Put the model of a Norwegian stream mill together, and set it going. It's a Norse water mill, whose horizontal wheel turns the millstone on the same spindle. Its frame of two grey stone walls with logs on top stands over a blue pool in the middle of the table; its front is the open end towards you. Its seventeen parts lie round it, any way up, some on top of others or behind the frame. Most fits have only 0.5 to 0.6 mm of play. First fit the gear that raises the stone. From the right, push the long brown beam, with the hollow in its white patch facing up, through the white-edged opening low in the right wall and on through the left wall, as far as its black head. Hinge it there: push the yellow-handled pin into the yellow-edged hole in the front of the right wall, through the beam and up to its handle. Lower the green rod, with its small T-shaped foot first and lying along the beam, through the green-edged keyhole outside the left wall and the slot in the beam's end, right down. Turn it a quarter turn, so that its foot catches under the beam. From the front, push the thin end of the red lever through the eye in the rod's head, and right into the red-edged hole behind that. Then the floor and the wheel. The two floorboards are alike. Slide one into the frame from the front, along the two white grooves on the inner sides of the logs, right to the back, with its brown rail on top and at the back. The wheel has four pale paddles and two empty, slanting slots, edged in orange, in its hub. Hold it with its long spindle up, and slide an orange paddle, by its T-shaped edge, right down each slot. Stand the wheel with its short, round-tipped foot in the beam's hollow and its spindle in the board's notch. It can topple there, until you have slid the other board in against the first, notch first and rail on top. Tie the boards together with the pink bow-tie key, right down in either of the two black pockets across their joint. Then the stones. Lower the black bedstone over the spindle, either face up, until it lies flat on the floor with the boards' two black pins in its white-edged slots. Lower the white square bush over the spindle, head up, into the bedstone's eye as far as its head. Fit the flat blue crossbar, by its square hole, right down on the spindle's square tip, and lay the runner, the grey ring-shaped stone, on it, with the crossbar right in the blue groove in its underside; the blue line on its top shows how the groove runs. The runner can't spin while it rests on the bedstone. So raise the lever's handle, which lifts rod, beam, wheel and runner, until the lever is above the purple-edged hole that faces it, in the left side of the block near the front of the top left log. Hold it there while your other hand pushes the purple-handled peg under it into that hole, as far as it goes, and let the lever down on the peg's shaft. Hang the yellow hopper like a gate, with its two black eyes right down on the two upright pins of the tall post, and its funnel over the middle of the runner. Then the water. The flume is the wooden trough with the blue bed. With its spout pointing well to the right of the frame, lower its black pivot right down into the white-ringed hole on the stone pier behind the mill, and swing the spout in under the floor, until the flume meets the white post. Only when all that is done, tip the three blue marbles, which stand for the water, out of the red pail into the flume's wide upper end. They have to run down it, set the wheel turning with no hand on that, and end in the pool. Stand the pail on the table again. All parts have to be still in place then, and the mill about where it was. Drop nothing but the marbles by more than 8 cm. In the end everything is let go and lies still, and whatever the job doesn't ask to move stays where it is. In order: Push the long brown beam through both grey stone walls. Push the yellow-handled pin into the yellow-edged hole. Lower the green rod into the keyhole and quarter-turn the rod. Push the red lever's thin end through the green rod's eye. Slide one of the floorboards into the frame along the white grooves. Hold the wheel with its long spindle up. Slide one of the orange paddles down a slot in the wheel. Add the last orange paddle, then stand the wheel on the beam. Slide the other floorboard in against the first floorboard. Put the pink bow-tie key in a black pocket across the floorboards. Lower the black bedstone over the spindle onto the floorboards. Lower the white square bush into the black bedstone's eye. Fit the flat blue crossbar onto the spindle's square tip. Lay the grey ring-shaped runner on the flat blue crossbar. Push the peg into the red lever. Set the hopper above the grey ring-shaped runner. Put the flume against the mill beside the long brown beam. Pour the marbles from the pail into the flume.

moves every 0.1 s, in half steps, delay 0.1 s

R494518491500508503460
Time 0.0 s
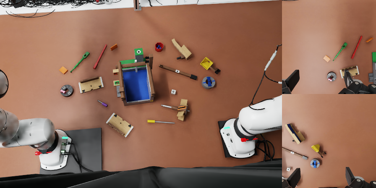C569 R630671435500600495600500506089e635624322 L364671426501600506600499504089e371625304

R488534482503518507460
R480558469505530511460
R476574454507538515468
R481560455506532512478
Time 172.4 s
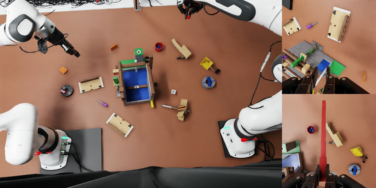C569 R555694426500600500600500507015e622627327 L411727391551584483455543579022e324640298

hold
R502496497
R502498497
R504498498
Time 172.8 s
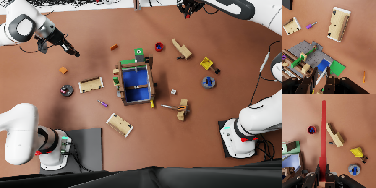C569 R554694426500600500600500507015e622627328 L411727391551584483455543579022e324640298

R505500496
R505500496
R505500496
R503500495
R503500495
R502500497e500498493
R502504497e496498492
R502506497e491498491
R500506497e490498490
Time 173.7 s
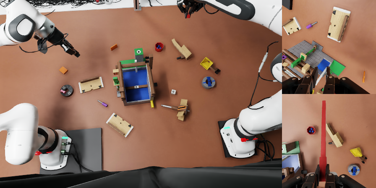C569 R555694426501600500600499507015e622627327 L411726391551584484455542579022e324640298

R495504497e487500491
R492500497e489500492
R491500496e490500493
R490500498e493500495
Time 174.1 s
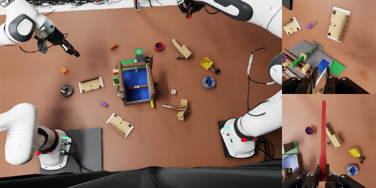C569 R556694426502600500600498507015e620627326 L411726391551584484455542579022e324640298

R491502499
R493504500
R494504501
R494504501
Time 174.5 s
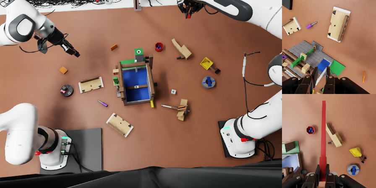C569 R555694426501600500600499507015e620627325 L411726391551584484455542579022e324640298

R494502501
R494502501
R496502502
R498502503
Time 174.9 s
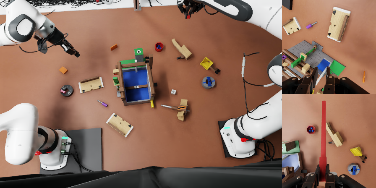C569 R555694426500600500600500507015e620627325 L411726391551584484455542579022e324640298

R498502503
R498502503
R498502503
R498502503
R498502503
R498500503
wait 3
R480498501502498501490
R460496501504498501490
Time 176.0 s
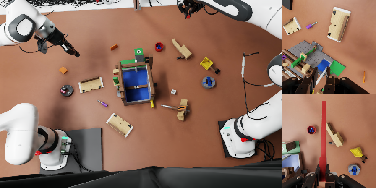C569 R555694426500600500600500507015e620627325 L411727391551584484455542579022e324640298

R436496487
R420494475507500500490
R428492476506502499490
R431492469508504499490
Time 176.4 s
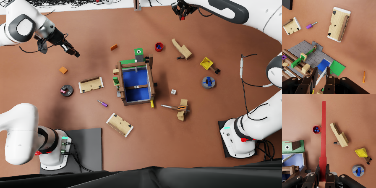C569 R546694423498600502600501509015e618627325 L411727391551584484455542579022e324640298

R437492465510504497490
R435494457511504498490
R454496468510504497490
R457500460510504497490
